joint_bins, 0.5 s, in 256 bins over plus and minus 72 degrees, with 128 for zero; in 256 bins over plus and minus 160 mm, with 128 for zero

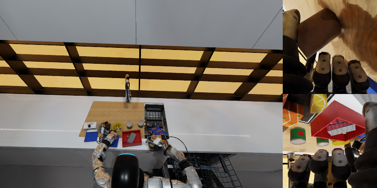R joints 0 -93 14 -18 -1 -33 -3, 242 -124 119, -1 54 -84, -74 -57 -36, 56, tips -11 -61 143, -10 -132 145, 3 -82 91, 19 -84 92, 32 -91 84. L joints -59 37 -59 39 -70 30 73, 454 255 35, 90 -5 -42, 6 100 1, 50, tips -7 71 140, -6 135 142, 6 89 85, 19 95 84, 32 100 78. Camera -66 -42 963, 71 -1 -71, 1 -100 3

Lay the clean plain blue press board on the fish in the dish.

128 128 128 128 128 128 128 188 128 128 128 128 128 128 128 128 128 128 128 128 128 128 128 139 159 131 73 115 144 139 168 128 128 128 128 128 128 128 128 128 128 128 128 128 128 128
